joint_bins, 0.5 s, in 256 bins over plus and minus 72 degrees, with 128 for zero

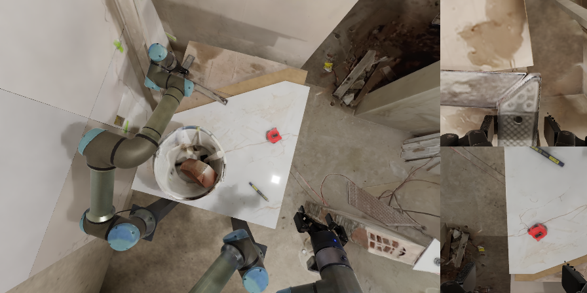R joints 44 -128 110 -96 -69 -41, 375 -363 449, 51 -1 -86, 0 100 -1, 87. L joints 87 -30 53 -126 -96 7, 889 362 3, 21 -10 -97, 18 98 -7, 56. Camera 440 -18 1139, 8 3 -100, 29 -96 -1

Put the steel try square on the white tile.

128 128 128 128 128 128 254 128 128 128 129 128 128 48
